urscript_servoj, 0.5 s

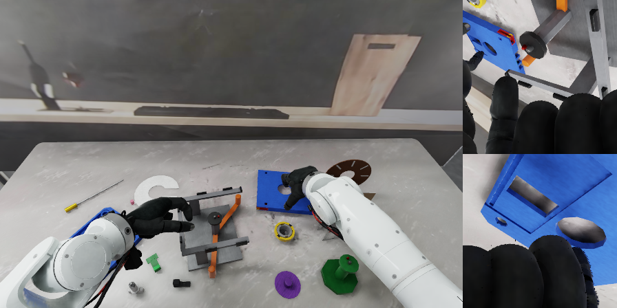R joints -63 -60 53 -76 -71 1 29, 564 -210 60, -4 26 -96, -99 10 7, 71, tips -26 -107 192, -9 -198 204, 2 -129 114, 45 -151 89, 21 -128 75. L joints 101 -53 -76 -125 26 26 -27, 393 87 192, 1 -91 -41, 89 20 -41, 25, tips -24 144 204, -22 168 192, -16 130 115, -2 131 104, 11 127 97. Camera 86 -10 711, 72 0 -70, 1 -100 1
servoj([-1.1018, -1.0509, 0.9218, -1.3342, -1.2350, 0.0134, 0.5080]) # right
rq_move(71) # right
set_thumb([-0.026, -0.107, 0.192]) # right
set_index([-0.009, -0.198, 0.204]) # right
set_middle([0.002, -0.129, 0.114]) # right
set_ring([0.045, -0.151, 0.089]) # right
set_little([0.021, -0.128, 0.075]) # right
servoj([1.7684, -0.9256, -1.3300, -2.1862, 0.4595, 0.4578, -0.4678]) # left
rq_move(189) # left
set_thumb([-0.024, 0.144, 0.204]) # left
set_index([-0.022, 0.168, 0.192]) # left
set_middle([-0.016, 0.130, 0.115]) # left
set_ring([-0.002, 0.131, 0.104]) # left
set_little([0.011, 0.127, 0.097]) # left

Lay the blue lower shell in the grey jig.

servoj([-1.1111, -1.0816, 0.9064, -1.2536, -1.2542, 0.0161, 0.4324]) # right
rq_move(64) # right
rq_move(190) # left
set_index([-0.023, 0.168, 0.192]) # left
